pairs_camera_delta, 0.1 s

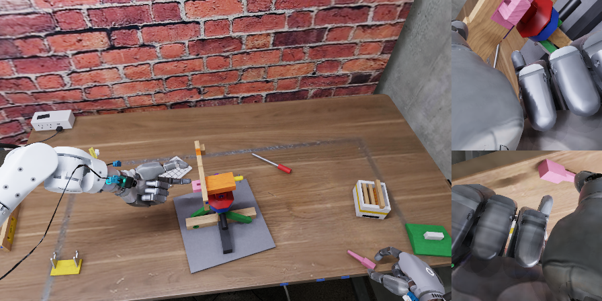R 396 306 829, -37 30 88, -67 57 -48, 31, tips -58 -145 231, -55 -185 231, -26 -147 133, -5 -150 127, 11 -158 120. L -102 65 800, 100 3 -1, -1 63 77, 56, tips -80 136 218, -79 203 218, -34 149 119, -14 153 120, 4 157 115. Camera 873, 0 -65 -76

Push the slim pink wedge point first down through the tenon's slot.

R: position x=+2 y=+1 z=+8 rotation rx=-0.4 ry=-0.2 rz=-0.3 grip=+1 middle middle_x=+0 middle_y=+0 middle_z=+0 ring ring_x=+0 ring_y=+0 ring_z=+0 little little_x=+0 little_y=+0 little_z=+0 | L: position x=+0 y=+0 z=+0 rotation rx=+0.0 ry=-0.1 rz=+0.0 grip=+3 thumb thumb_x=+0 thumb_y=+0 thumb_z=+0 index index_x=+0 index_y=+0 index_z=+0 middle middle_x=+0 middle_y=+0 middle_z=+0 little little_x=+0 little_y=+0 little_z=+0
